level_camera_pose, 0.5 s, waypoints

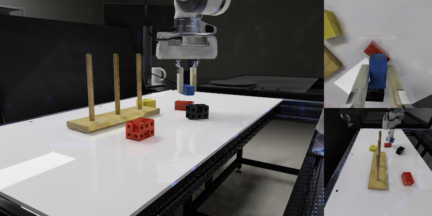R 81 116 907, 0 100 0, 95 0 31, 29. Camera 190, 0 20 98, 100 0 0
R520529477500600500595500531029

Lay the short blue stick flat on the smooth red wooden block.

R519532480500600500595499533000
